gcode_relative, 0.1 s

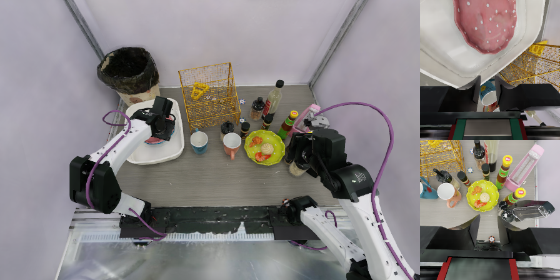R 199 -279 237, 82 1 -58, 1 -100 -1, 43. L 343 216 140, 48 20 -85, 86 -31 41, 35. Camera -119 17 849, 51 2 -86, -1 -100 -3

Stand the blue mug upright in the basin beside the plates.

T1 G91 G1 X0.0 Y0.0 Z0.0 A0.0 B0.0 C0.0 S43.6
T2 G91 G1 X1.5 Y-12.9 Z2.8 A0.7 B1.2 C-3.7 S35.8
